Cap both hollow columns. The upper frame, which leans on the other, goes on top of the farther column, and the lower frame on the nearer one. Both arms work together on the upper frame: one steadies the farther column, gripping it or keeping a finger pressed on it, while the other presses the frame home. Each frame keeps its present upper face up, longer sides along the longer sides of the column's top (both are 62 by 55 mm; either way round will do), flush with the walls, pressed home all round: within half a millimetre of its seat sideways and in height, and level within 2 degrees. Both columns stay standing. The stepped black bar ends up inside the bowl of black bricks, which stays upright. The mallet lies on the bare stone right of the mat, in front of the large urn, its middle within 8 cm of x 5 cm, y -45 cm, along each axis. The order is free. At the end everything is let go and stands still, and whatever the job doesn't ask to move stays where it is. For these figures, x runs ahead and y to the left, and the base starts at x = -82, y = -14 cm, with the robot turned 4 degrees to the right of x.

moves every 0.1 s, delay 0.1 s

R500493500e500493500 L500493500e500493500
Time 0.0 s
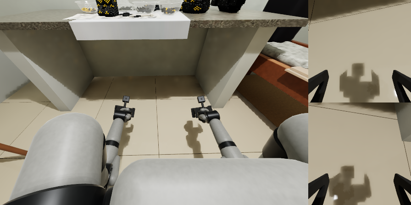C545 R584655386513566574598479502090e575602269 L445655387487566574598522497089e456602270

R502486499e501486500 L499487499e499486499
R502481499e501480500 L499482499e499480499
R501479499e500479500 L500480499e500479500
R501479499e500478500 L500479499e500479500
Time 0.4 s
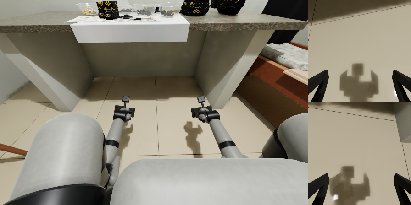C545 R584655386513566574598479502090e575602269 L445655387487566574598522497089e456602270

R501479499e500478500 L500479499e500478500
R501479499e500478500 L500479500e500478500
R501479499e501479500 L500479500e500479500
R501479499e501479500 L500479500e499479500
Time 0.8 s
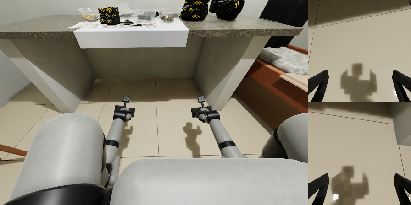C545 R584655386513566574598479502090e575602269 L445655387487566574598522497089e456602270

R501479499e500479500 L499479500e499479500
R500479500e500478500 L500479499e500478500
R501480499e500478500 L500479499e500478499
R501478499e500478500 L500479500e500478500
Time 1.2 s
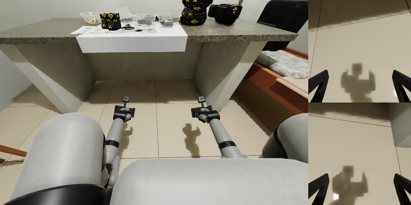C545 R584655386513566574598479502090e575603269 L445655387487566574598522497089e456602270

R501479499e501479500 L500479500e500479500
R501480499e501479500 L500479499e500479500
R501480499e500479500 L500480499e500479499
R500479500e500478500 L499479500e500478500
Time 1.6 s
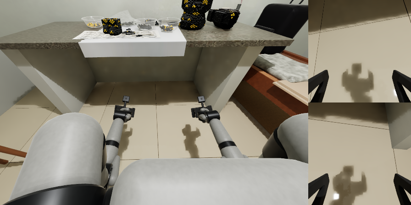C545 R584655386513566574598479502090e575602269 L445655387487566574598522497089e456602270

R501479499e500478500 L500479500e499478500
R501479499e500478499 L499479500e499478500
R501479499e500479499 L500479499e500478500
R501479499e501479499 L500479499e500479499
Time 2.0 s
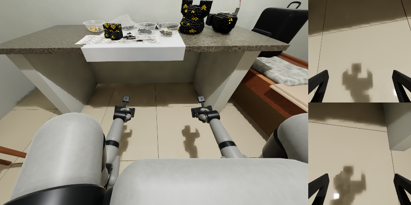C545 R584655386513566574598479502090e575602269 L445655387487566574598522497089e456602270

R501479499e501479499 L500479500e500479500
R501480499e501478499 L500479500e500478500
R501479499e500478499 L500479499e500478500
R500479499e500478499 L500479499e500478500
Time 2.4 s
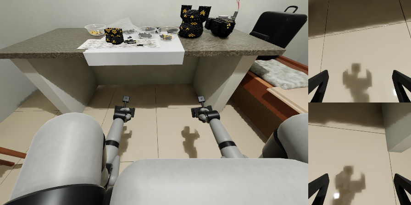C545 R584655386513566574598479502090e575602269 L445655387487566574598522497089e456602270

R501479499e500479499 L500479500e500478500
R501479499e501479499 L500479500e500478500
R501480499e501479499 L500479500e500478500
R501479499e500479499 L500479499e500478500
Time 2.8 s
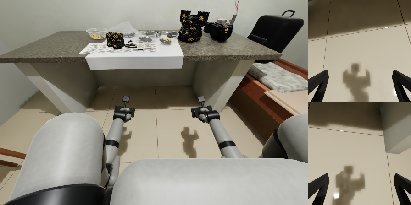C545 R584655386513566574598479502090e575602269 L445655387487566574598522497089e456602270

R501479499e500479499 L500479499e500478500
R501479499e501478499 L500479500e500478500
R501479499e501479499 L500479500e500478500
R501479499e500479499 L500479500e500479500
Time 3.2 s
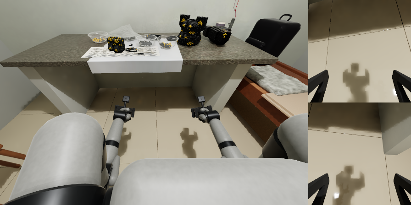C545 R584655386513566574598479502090e575602269 L445655387487566574598522497089e456602270

R501479499e500479499 L500479499e500479500
R501479499e501478499 L500479499e500478500
R501479499e501478499 L499479500e499478500
R501479499e500478499 L500479500e500478500
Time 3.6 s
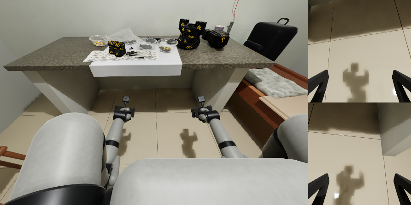C545 R584655386513566574598479502090e575602269 L445655387487566574598522497089e456602270

R501479499e500479499 L500479500e500478500
R501479499e500478499 L500479499e500478500
R501480499e501479499 L500479499e500479499
R501480499e501479499 L500479500e500479500
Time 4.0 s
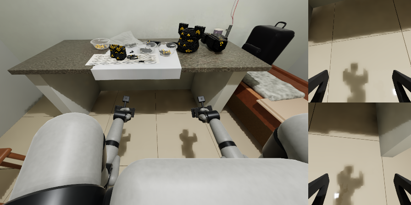C545 R584655386513566574598479502090e575602269 L445655387487566574598522497089e456602270

R501479499e500479499 L499480500e499478500
R501479499e500478499 L499479499e499478500
R501479499e501478499 L500479499e500478499
R501479499e501478499 L500479500e500478500
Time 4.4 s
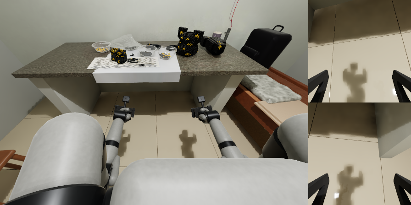C545 R584655386513566574598479502090e575602269 L445655387487566574598522497089e456602270

R501479499e500479499 L500479500e500479500
R501479499e500479499 L500479499e500479499
R501479499e500478499 L500479499e500479499
R501479499e501478499 L500479500e500478500
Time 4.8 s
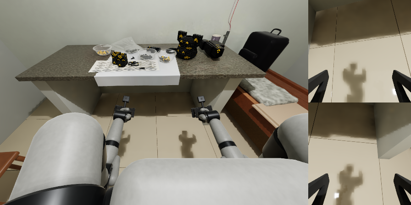C545 R584655386513566574598479502090e575602269 L445655387487566574598522497089e456602270

R501479499e501478499 L499479500e499478500
R501479499e500479499 L500479499e499478500
R500479499e500479499 L500479499e500478500
R501480499e500478499 L500480499e500478500
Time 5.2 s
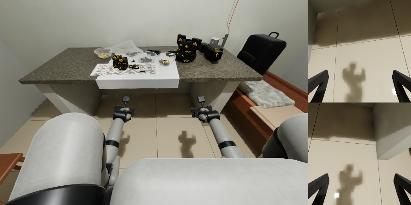C545 R584655386513566574598479502090e575602269 L445655387487566574598522497089e456602270

R502480499e501478499 L500479500e500478500
R501479499e501479499 L500479500e500479500
R501479499e501479499 L500479500e500479500
R501479499e500479499 L500479500e500478500
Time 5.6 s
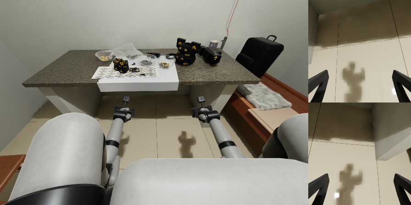C545 R584655386513566574598479502090e575603269 L445655387487566574598522497089e456602270

R501485499e500484499 L500485500e500484500
R501492499e500491499 L500492499e500491499
R501498499e500497500 L500498499e500497499
Re500498499 Le500498500
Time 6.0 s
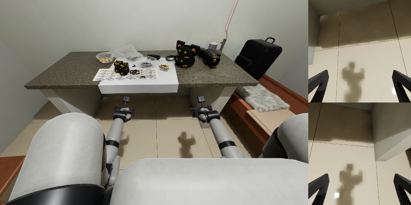C545 R584655386513566574598479502090e575602269 L445655387487566574598522497089e456602270

Re500498499 Le500498500
Re500498499 Le500498500
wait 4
R500492500e500492500 L500492500e500492500
R500485500e500485500 L500485500e500485500
R500480500e500480500 L500480500e500480500
R500478500e500479500 L500478500e500478500
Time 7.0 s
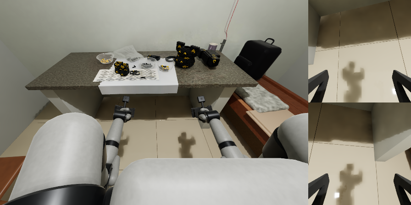C545 R584655386513566574598479502090e575602269 L445655387487566574597522497089e456602270

R500478500e500478500 L500478500e500478500
R500479500e500478500 L500478500e500478500
R500479500e500478500 L500479500e500478500
R500479500e500479500 L500478500e500479500
